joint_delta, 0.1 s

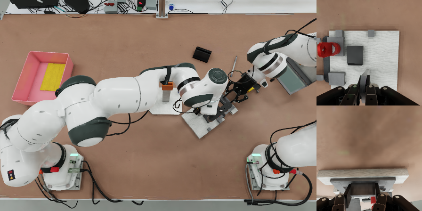R joints 2 19 3 -142 45 121 20, 317 -363 38, -45 57 -69, -79 -61 2, 44. L joints -72 48 -1 -73 -2 123 73, 230 -199 102, -3 -6 -100, -59 81 -3, 9. Camera -96 30 1036, 36 0 -93, 0 -100 0

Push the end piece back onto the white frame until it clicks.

R506488510479532523495459 L499500501495500502498491
